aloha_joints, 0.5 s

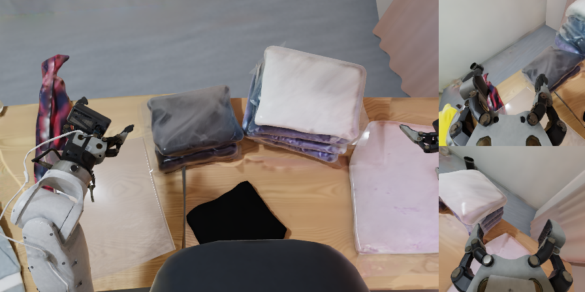R joints -91 -50 128 -107 -48 -47 39, 465 -456 343, 90 31 -29, 41 -85 34, 120. L joints 84 -83 -101 -129 80 -36 -52, 484 242 339, 91 -29 -31, -40 -84 -37, 99. Camera 180 10 1051, 30 -1 -95, -4 -100 0
[1.458, -1.446, -1.764, -2.258, 1.388, -0.629, -0.904, 0.83, -1.584, -0.869, 2.241, -1.868, -0.833, -0.818, 0.685, 1.00]

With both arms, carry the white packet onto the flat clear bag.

[1.382, -1.403, -1.501, -2.222, 1.636, -0.613, -0.870, 0.74, -1.660, -0.851, 2.207, -1.795, -1.239, -0.848, 0.157, 1.00]
